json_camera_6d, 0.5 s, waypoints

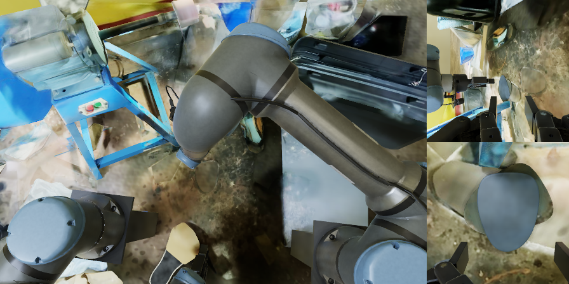R -58 -67 1200, -1 26 96, -29 -92 25, 88. L -27 331 901, 20 -72 66, 7 69 72, 32. Camera 1217, -5 -25 -97
{"right": {"position": [-0.058, -0.067, 1.200], "rotation": [-0.956, 0.280, -0.087, -0.293, -0.923, 0.249], "gripper": 0.088}, "left": {"position": [-0.027, 0.331, 0.901], "rotation": [0.977, 0.100, -0.190, 0.070, 0.687, 0.723], "gripper": 0.032}}

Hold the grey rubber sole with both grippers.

{"right": {"position": [-0.060, -0.074, 1.173], "rotation": [-0.956, 0.279, -0.088, -0.293, -0.924, 0.247], "gripper": 0.088}, "left": {"position": [-0.027, 0.331, 0.901], "rotation": [0.976, 0.100, -0.191, 0.071, 0.687, 0.723], "gripper": 0.032}}
